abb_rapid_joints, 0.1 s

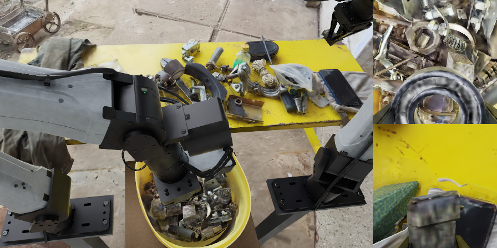R joints -24 105 95 -69 -8 -39, 359 -416 157, 23 6 -97, 26 -97 0, 25. L joints -87 71 48 -51 0 -8, 13 31 95, 2 -27 -96, -98 -18 3, 54. Camera -174 80 567, 56 -13 -82, -13 -99 6
T_ROB_R: MoveAbsJ [-24.3,104.5,94.7,-69.3,-8.5,-38.7], vmax, fine, tool0;
T_ROB_R: g_MoveTo 25.1;
T_ROB_L: MoveAbsJ [-87.1,71.0,47.7,-50.9,-0.4,-8.0], vmax, fine, tool0;
T_ROB_L: g_MoveTo 54.0;

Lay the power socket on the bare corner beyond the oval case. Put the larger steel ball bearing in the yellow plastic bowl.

T_ROB_R: MoveAbsJ [-26.8,111.1,99.5,-68.8,-10.5,-41.5], vmax, fine, tool0;
T_ROB_R: g_MoveTo 0.0;
T_ROB_L: MoveAbsJ [-90.4,74.2,49.1,-48.4,-3.9,-12.0], vmax, fine, tool0;
T_ROB_L: g_MoveTo 13.3;
